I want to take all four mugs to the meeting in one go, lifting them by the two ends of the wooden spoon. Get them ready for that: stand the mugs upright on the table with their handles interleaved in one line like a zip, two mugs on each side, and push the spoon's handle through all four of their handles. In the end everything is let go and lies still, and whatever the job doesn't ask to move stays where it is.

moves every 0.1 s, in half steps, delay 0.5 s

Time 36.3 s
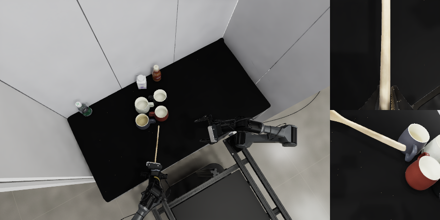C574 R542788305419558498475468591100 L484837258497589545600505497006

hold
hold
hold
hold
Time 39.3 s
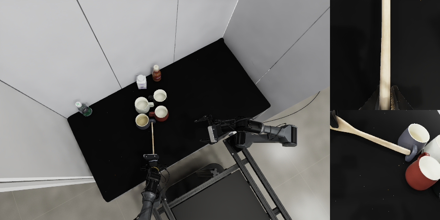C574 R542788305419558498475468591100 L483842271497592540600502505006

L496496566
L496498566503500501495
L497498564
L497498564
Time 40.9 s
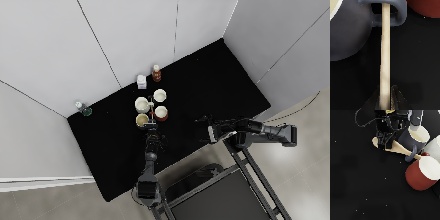C574 R542788305419558498475468591100 L481843315497591541600502504006

hold
hold
L499496498
L498498497
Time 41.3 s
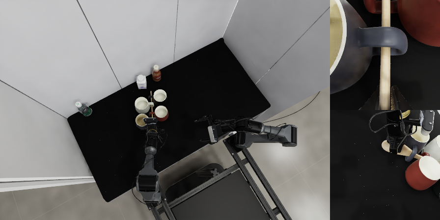C574 R542788305419558498475468591100 L481843321497591541600501504006

hold
hold
hold
hold
L500500500
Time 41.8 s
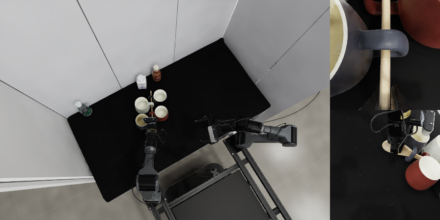C574 R542788305419558498475468591100 L481843321497591541600501504006

L500502500
L500506500
L500508500
L500508500501500502515
L500508500501500502515
L500508500501500502511
L499508498
L498508497
L500508496
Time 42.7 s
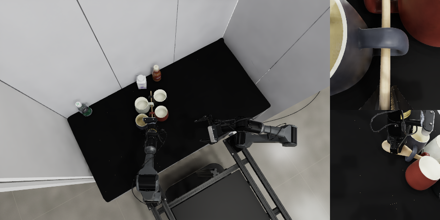C574 R542788305419558498475468591100 L481843320497591540600501504008

L499494494
L501480493502500499500
L500454488
L502432483504500500500
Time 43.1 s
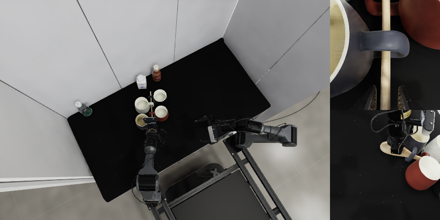C574 R542788305419558498475468591100 L480843321497591541600501505019

L502414467
L506400458
L508392445
L512392436
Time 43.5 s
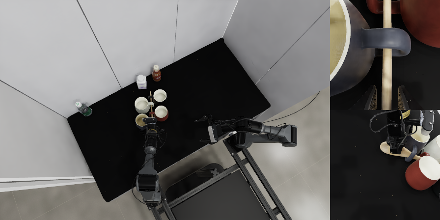C574 R542788305419558498475468591100 L480842320497591542600502505019

L511422443496502498500
L510452453492502498500
L509476472495502499500
L510484485
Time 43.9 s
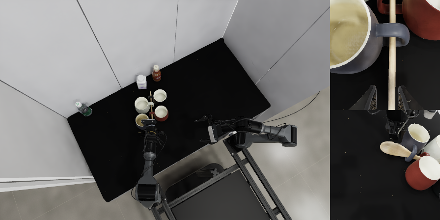C574 R542788305419558498475468591100 L479828314495590543600502506019

L510484494
L508486498
L507488496
L507488496
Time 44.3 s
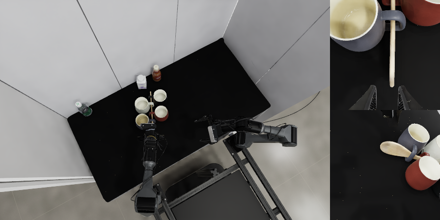C574 R542788305419558498475468591100 L480820306495592540600503506019

L506488499
L504492500
L503494501
hold
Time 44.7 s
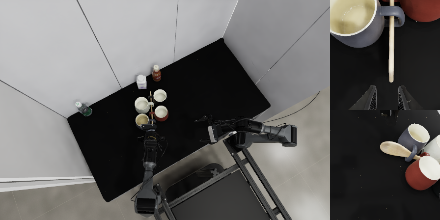C574 R542788305419558498475468591100 L480819305495592540600503505019

hold
hold
hold
hold
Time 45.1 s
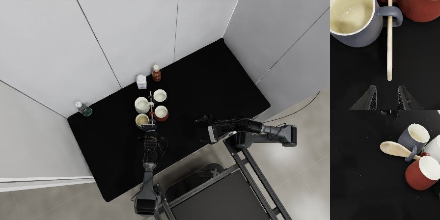C574 R542788305419558498475468591100 L481818305496591540600502505019

hold
hold
hold
hold
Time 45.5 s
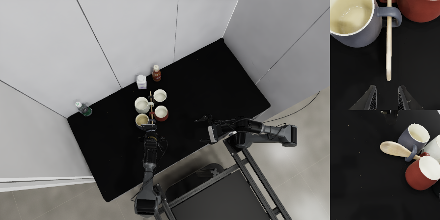C574 R542788305419558498475468591100 L481818305496591540600502505019

hold
hold
hold
hold
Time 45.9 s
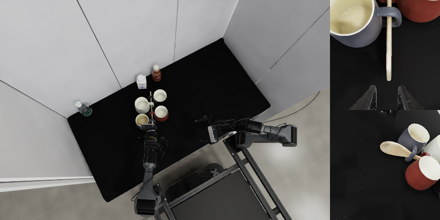C574 R542788305419558498475468591100 L481818305496591540600502505019

hold
hold
hold
hold
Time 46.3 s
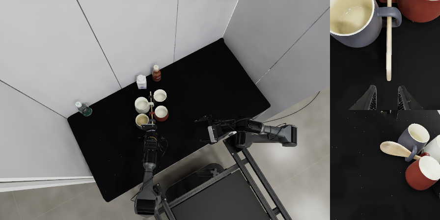C574 R542788305419558498475468591100 L481818305496591540600502505019

done
